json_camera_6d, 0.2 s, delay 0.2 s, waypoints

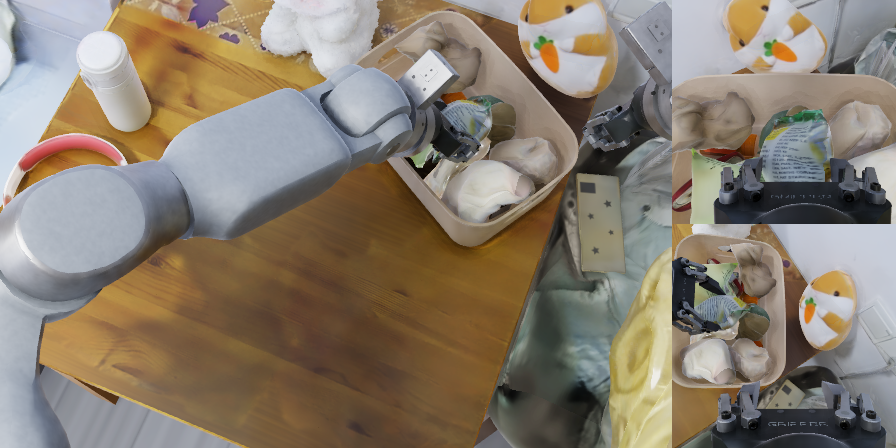R 309 -125 969, -2 -8 100, 80 -59 -3, 64. L 166 -131 1152, 48 -8 88, 60 75 -26, 65. Camera 1156, 0 -35 -94
{"right": {"position": [0.309, -0.125, 0.969], "rotation": [-0.595, -0.800, -0.075, 0.803, -0.595, -0.032], "gripper": 0.064}, "left": {"position": [0.166, -0.131, 1.152], "rotation": [0.642, -0.652, -0.404, 0.602, 0.754, -0.262], "gripper": 0.065}}

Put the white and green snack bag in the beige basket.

{"right": {"position": [0.309, -0.125, 0.968], "rotation": [-0.592, -0.802, -0.077, 0.806, -0.591, -0.032], "gripper": 0.064}, "left": {"position": [0.168, -0.131, 1.152], "rotation": [0.641, -0.649, -0.409, 0.598, 0.757, -0.263], "gripper": 0.030}}
